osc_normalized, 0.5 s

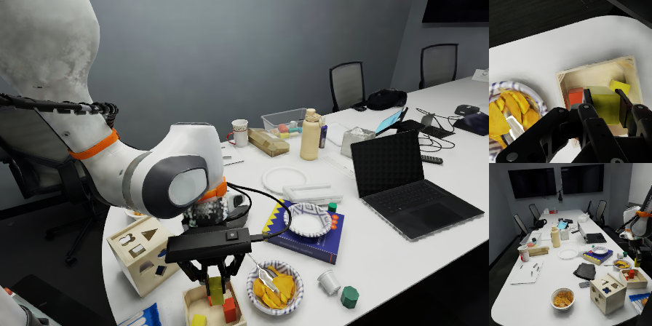R 257 -215 169, -22 -14 -97, -51 86 0, 28. Camera 23 -414 649, 77 38 -52, 42 -91 -5

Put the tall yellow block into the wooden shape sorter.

[0.047, 0.424, 0.301, -0.004, -0.005, -0.377, 1.00]
